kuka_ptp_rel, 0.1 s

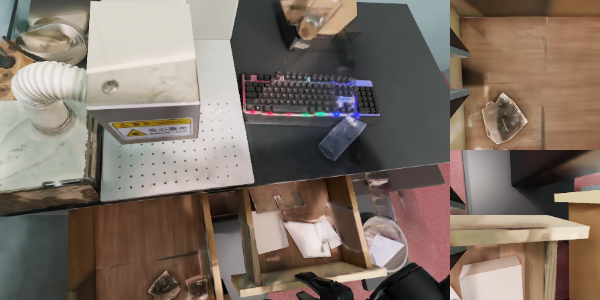R joints 129 -114 -20 -131 -16 30 -47, -65 -236 -100, 20 34 -92, 98 -6 19, 39. L joints 83 28 -11 -134 26 25 30, -77 206 -101, 22 0 -98, -1 -100 0, 36. Camera 157 28 497, 28 -17 -95, -14 -98 14

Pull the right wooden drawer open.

R: PTP_REL {A1 0.46, A2 -0.14, A3 -0.11, A4 0.14, A5 -0.01, A6 0.01, A7 -0.34}
R: GRIP(38.1)
L: GRIP(34.9)
